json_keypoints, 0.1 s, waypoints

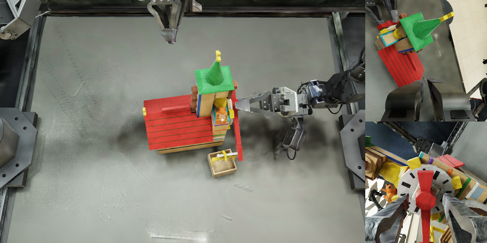R 69 -108 127, -15 99 0, 44 7 -89, 44. L 113 34 318, -60 -14 -78, -78 30 55, 2. Camera -267 12 839, 38 0 -92, 1 -100 0
{"right": {"points": [87.8, -226.8, 127.4, 55.1, -110.4, 155.7, 83.6, -106.2, 98.1]}, "left": {"points": [185.5, 51.2, 411.8, 104.3, 37.3, 323.8, 121.8, 30.8, 311.5]}}

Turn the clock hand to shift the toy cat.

{"right": {"points": [87.5, -226.8, 127.7, 55.0, -110.4, 156.1, 83.2, -106.1, 98.8]}, "left": {"points": [205.0, 37.6, 384.6, 114.8, 20.6, 306.5, 130.2, 15.6, 292.7]}}
